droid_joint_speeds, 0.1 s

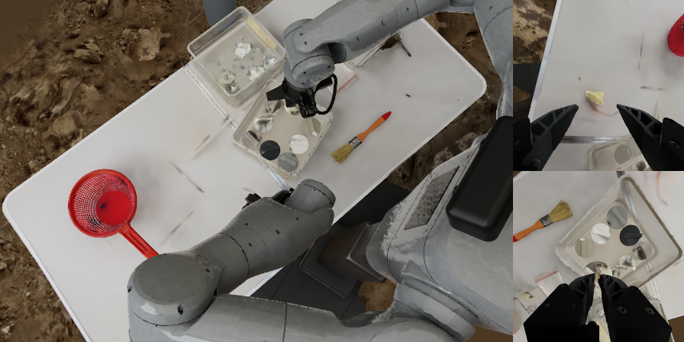R joints -25 -38 -1 -108 -18 8 74, 351 -176 115, 0 -1 -100, 66 75 -1, 9. L joints -1 -66 48 -124 82 -56 -47, 259 106 79, 28 14 -95, 96 -4 28, 65. Camera 204 206 1060, 13 -19 -97, -82 -57 0

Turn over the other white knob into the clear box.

[0.00, 0.00, 0.00, 0.00, 0.00, 0.00, 0.00, 1.00, 0.17, 0.03, -0.19, 0.07, -0.92, 0.39, -0.83, 0.17]
